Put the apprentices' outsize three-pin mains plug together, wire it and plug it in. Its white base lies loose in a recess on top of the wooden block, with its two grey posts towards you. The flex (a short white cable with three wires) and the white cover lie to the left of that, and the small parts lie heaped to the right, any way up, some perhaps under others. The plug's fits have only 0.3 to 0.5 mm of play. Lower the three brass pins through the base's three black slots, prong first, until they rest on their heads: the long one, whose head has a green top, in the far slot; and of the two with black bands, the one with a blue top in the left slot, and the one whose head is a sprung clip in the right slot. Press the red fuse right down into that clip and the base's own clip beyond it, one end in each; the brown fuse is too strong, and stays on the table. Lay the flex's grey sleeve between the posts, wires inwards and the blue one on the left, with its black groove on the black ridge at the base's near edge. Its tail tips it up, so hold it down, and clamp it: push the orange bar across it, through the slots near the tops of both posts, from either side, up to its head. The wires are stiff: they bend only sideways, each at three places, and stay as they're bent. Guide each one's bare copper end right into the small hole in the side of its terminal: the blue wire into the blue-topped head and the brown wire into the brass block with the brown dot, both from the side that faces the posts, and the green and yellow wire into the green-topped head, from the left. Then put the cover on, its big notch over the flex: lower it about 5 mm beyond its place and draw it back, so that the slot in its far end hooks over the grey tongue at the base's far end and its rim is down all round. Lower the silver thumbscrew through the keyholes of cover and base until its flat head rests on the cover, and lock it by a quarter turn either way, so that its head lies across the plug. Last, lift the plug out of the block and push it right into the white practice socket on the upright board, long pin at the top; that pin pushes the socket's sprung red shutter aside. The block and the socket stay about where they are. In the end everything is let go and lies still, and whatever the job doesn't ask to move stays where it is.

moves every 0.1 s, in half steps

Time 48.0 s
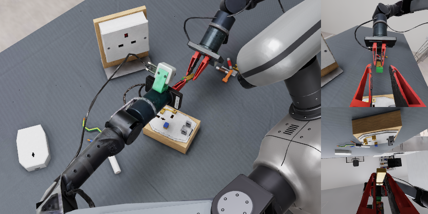C560 R519741408453548426581491443013 L513727402557526578582492443029

L516550519494502503500
L524562522492502505500
L521536514
L511508505
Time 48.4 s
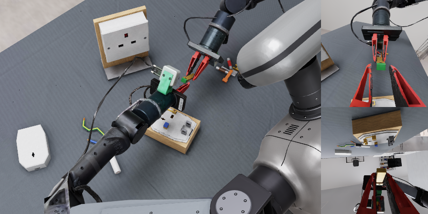C560 R519741408453548426581491443013 L516735404557529576581491442029

hold
hold
hold
L500500500500500500470
L500500500500500500470
